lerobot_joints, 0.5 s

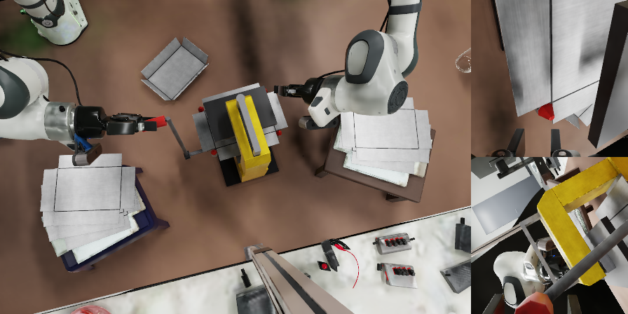R joints 9 10 3 -118 97 116 -10, 600 -182 369, 20 97 -16, -51 -4 -86, 51. L joints -15 33 -5 -85 -36 94 -3, 526 176 222, -50 -49 -72, 6 -84 53, 24. Camera 872 -43 1078, -20 5 -98, 23 97 0
{"right_j1.pos": 9.2, "right_j2.pos": 10.0, "right_j3.pos": 3.0, "right_j4.pos": -118.1, "right_j5.pos": 97.3, "right_j6.pos": 115.6, "right_j7.pos": -10.4, "right_grip.pos": 58, "left_j1.pos": -14.9, "left_j2.pos": 32.9, "left_j3.pos": -5.1, "left_j4.pos": -85.1, "left_j5.pos": -35.7, "left_j6.pos": 94.0, "left_j7.pos": -3.4, "left_grip.pos": 27}

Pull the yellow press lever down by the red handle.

{"right_j1.pos": 9.0, "right_j2.pos": 10.1, "right_j3.pos": 2.8, "right_j4.pos": -118.3, "right_j5.pos": 97.6, "right_j6.pos": 115.0, "right_j7.pos": -10.9, "right_grip.pos": 9, "left_j1.pos": -14.9, "left_j2.pos": 32.9, "left_j3.pos": -5.1, "left_j4.pos": -85.2, "left_j5.pos": -35.7, "left_j6.pos": 94.0, "left_j7.pos": -3.4, "left_grip.pos": 27}
